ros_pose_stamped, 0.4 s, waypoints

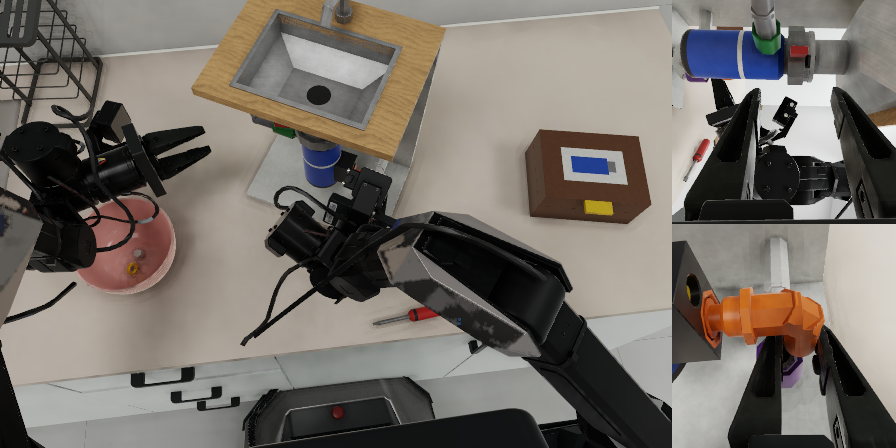R 408 -88 75, 80 -47 -37, -53 -85 -8, 17. L 452 150 193, 31 -95 -3, 2 -2 100, 37. Camera 54 20 763, 41 -6 -91, -14 -99 0
right_pose: {position: {x: 0.4078, y: -0.0885, z: 0.0751}, orientation: {x: 0.790, y: -0.248, z: 0.547, w: 0.124}}
right_gripper: {position: 0.0175}
left_pose: {position: {x: 0.4518, y: 0.1504, z: 0.1925}, orientation: {x: 0.707, y: 0.118, z: 0.106, w: 0.689}}
left_gripper: {position: 0.0366}

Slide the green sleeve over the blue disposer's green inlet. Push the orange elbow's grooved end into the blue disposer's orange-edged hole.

right_pose: {position: {x: 0.4127, y: -0.0795, z: 0.0749}, orientation: {x: 0.790, y: -0.248, z: 0.547, w: 0.125}}
right_gripper: {position: 0.0024}
left_pose: {position: {x: 0.4518, y: 0.1503, z: 0.1926}, orientation: {x: 0.707, y: 0.118, z: 0.106, w: 0.689}}
left_gripper: {position: 0.0369}
